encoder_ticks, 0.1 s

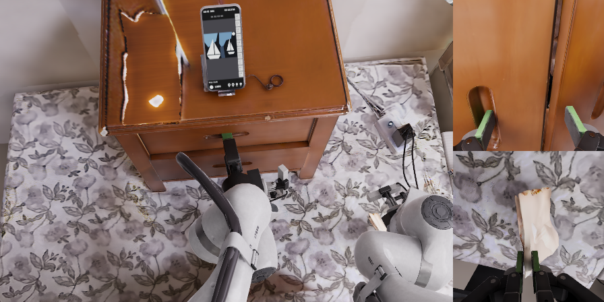R joints -13 -21 3 -166 2 145 -33, 336 -380 133, 0 0 -100, 38 -93 0, 9. L joints 51 -34 -84 -135 84 160 -41, 541 19 299, 92 18 -35, -34 -7 -94, 86. Camera 147 -17 1348, 34 4 -94, -1 -100 -4
1895,1812,2077,165,2069,3695,1673,9,2624,1665,1093,510,3001,3866,1581,86

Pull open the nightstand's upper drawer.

1894,1812,2077,165,2069,3695,1673,0,2634,1666,1089,516,3003,3866,1583,86
